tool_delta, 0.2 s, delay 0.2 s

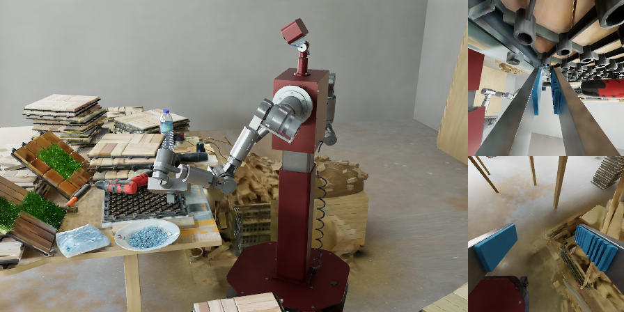R 13 922 2546, -68 70 24, 35 2 94, 74. L -228 811 1813, 6 56 83, -100 -1 8, 11. Base. Camera 868, 0 34 94, 100 0 0

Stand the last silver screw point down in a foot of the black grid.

R500500500 L497499496500501499499
